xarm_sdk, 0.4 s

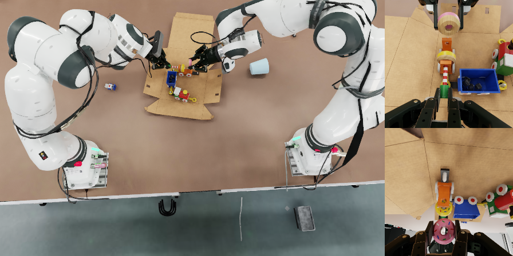R 410 0 104, 10 80 -59, -99 9 -4, 41. L 435 121 62, -10 -56 -82, -99 17 0, 16. Camera -255 16 1139, 31 0 -95, -6 -100 -1
right.set_servo_cartesian([410.3, -0.1, 104.0, -175.7, 53.4, -91.9])
right.set_gripper_position(387)
left.set_servo_cartesian([434.7, 120.7, 61.9, 180.0, -34.6, -99.7])
left.set_gripper_position(156)

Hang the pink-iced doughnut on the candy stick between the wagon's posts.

right.set_servo_cartesian([415.9, 14.7, 85.9, -180.7, 53.7, -100.0])
right.set_gripper_position(389)
left.set_servo_cartesian([434.8, 120.7, 61.7, 180.0, -34.6, -99.7])
left.set_gripper_position(3)
